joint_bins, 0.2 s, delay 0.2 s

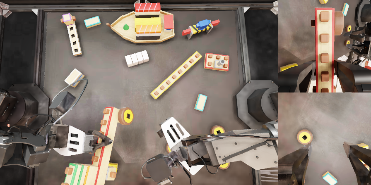R joints 18 3 15 -2 56 -15, -115 -71 145, -7 26 -96, 84 53 8, 58. L joints -24 -22 36 25 41 -126, -97 117 215, -3 -66 -75, 1 -75 66, 31. Camera -29 15 697, 13 0 -99, -1 -100 0

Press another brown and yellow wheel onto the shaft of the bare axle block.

133 134 127 128 132 129 255 128 128 128 128 128 128 0
